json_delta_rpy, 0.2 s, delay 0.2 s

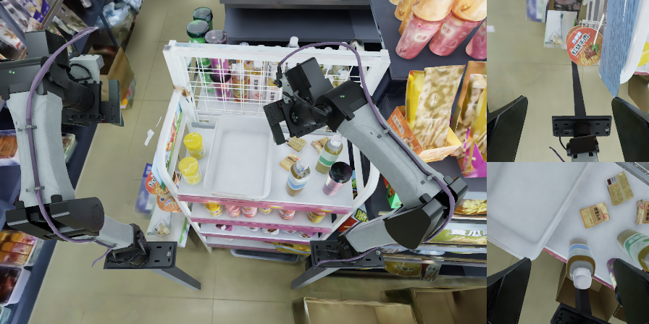R 274 -130 276, 50 26 -83, 43 -90 -2, 87. L 274 352 331, 48 0 -88, -2 -100 -1, 87. Camera -158 -13 898, 48 1 -88, 0 -100 -2

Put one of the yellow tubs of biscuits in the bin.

{"right": {"position": {"x": -3.4, "y": 50.3, "z": -23.1}, "rotation": {"roll": 0.9, "pitch": -1.6, "yaw": 10.3}}}
